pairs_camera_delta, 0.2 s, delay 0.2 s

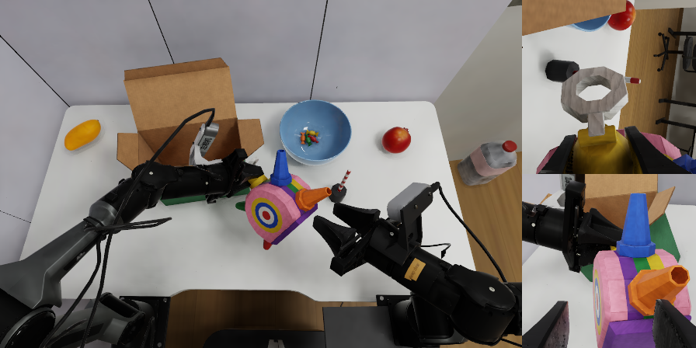R 114 70 519, -67 -41 62, 74 -30 60, 49. L -16 3 676, 80 -7 59, 45 -57 -68, 28. Camera 862, -4 -41 -91

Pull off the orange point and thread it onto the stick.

R: position x=+16 y=-9 z=+12 rotation rx=+1.4 ry=+4.1 rz=+2.5 grip=+1 | L: position x=+4 y=-10 z=-17 rotation rx=+3.7 ry=+5.8 rz=+5.2 grip=-28
